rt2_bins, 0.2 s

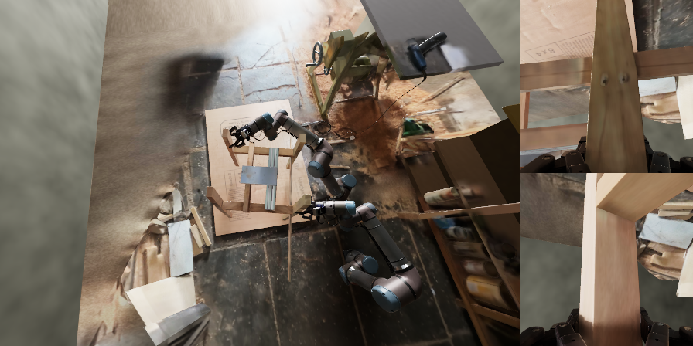R 893 -561 560, 90 33 -28, -36 93 -7, 63. L 507 -111 499, 90 -14 -42, 21 97 10, 54. Camera 745 5 1651, -3 -30 -95, -99 10 0

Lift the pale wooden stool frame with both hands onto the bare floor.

0 127 133 129 127 128 128 191 128 133 128 128 128 128 213
